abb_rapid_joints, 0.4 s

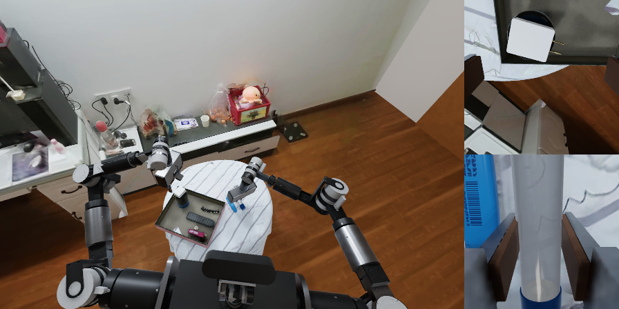R joints -9 103 8 -56 72 85 33, 511 11 33, 14 11 -98, 57 -82 -1, 22. L joints -13 65 -16 -99 -106 109 26, 454 320 235, 0 0 -100, -97 25 0, 74. Camera -72 18 1165, 62 4 -78, 10 -99 3
T_ROB_R: MoveAbsJ [-8.7,103.0,8.2,-56.0,71.9,85.0,33.1], vmax, fine, tool0;
T_ROB_R: g_MoveTo 21.8;
T_ROB_L: MoveAbsJ [-13.1,65.2,-15.6,-98.7,-105.7,108.6,26.1], vmax, fine, tool0;
T_ROB_L: g_MoveTo 73.6;

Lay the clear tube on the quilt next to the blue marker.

T_ROB_R: MoveAbsJ [-9.8,103.1,7.6,-55.5,71.2,84.0,33.0], vmax, fine, tool0;
T_ROB_R: g_MoveTo 0.0;
T_ROB_L: g_MoveTo 74.0;
